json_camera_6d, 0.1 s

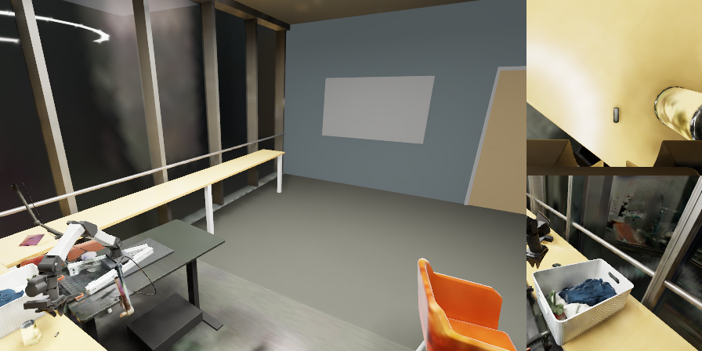R -961 649 1287, 5 100 2, -99 5 -11, 24. Camera 1090, 0 -95 -30
{"arm": {"position": [-0.961, 0.649, 1.287], "rotation": [0.112, 0.012, -0.994, -0.993, 0.048, -0.111], "gripper": 0.024}}

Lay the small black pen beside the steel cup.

{"arm": {"position": [-0.963, 0.625, 1.281], "rotation": [0.107, -0.025, -0.994, -0.994, 0.036, -0.108], "gripper": 0.025}}
